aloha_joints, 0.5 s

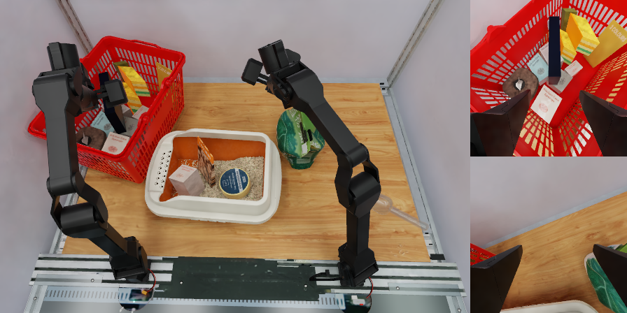R joints 32 114 124 -53 20 44, 479 -82 292, 76 6 -65, -21 -92 -33, 85. L joints 13 93 111 -73 -4 -6, 375 403 311, 54 20 -82, 34 -94 0, 58. Camera -158 2 945, 50 3 -86, 2 -100 -2
[0.224, 1.629, 1.942, -1.270, -0.070, -0.103, 0.67, 0.552, 1.994, 2.158, -0.927, 0.352, 0.769, 0.99]

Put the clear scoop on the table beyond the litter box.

[0.224, 1.629, 1.942, -1.270, -0.070, -0.103, 0.68, 0.551, 1.956, 2.149, -0.970, 0.382, 0.751, 1.00]
